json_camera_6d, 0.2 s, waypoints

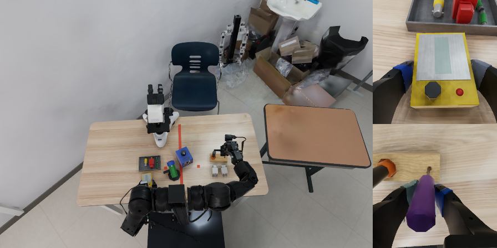R 251 186 1359, 4 32 95, 100 3 -5, 19. L -250 359 1373, -14 -58 81, 99 -15 6, 60. Camera 1380, -2 -50 -86
{"right": {"position": [0.251, 0.186, 1.359], "rotation": [0.046, -0.946, 0.322, 0.998, 0.031, -0.052], "gripper": 0.019}, "left": {"position": [-0.250, 0.359, 1.373], "rotation": [-0.084, -0.804, -0.589, 0.987, -0.148, 0.062], "gripper": 0.060}}

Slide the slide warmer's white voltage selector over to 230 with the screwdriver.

{"right": {"position": [0.252, 0.179, 1.350], "rotation": [0.050, -0.948, 0.314, 0.998, 0.036, -0.052], "gripper": 0.000}, "left": {"position": [-0.250, 0.359, 1.373], "rotation": [-0.083, -0.804, -0.589, 0.987, -0.148, 0.063], "gripper": 0.019}}
